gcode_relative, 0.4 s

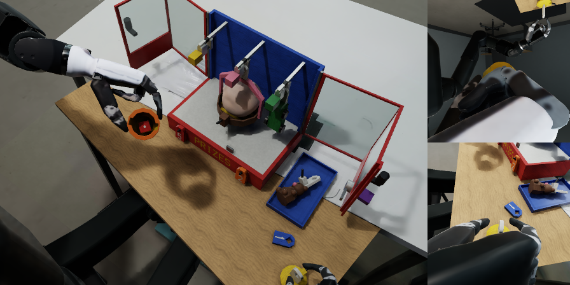R 391 -350 85, 22 81 -54, 97 -21 9, 31, tips -22 103 165, -24 155 181, -27 98 112, -47 103 114, -63 103 107. L 353 23 287, -41 -87 -26, 90 -44 4, 55, tips 48 99 159, 49 175 163, 42 111 102, 62 113 95, 78 117 89. Camera 156 -340 821, 40 37 -84, 68 -74 0

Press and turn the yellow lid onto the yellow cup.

T1 G91 G1 X-0.6 Y-10.7 Z-3.1 A2.2 B2.2 C-0.9 S28.3
T2 G91 G1 X-1.1 Y-3.1 Z1.2 A1.6 B0.6 C-0.6 S10.9
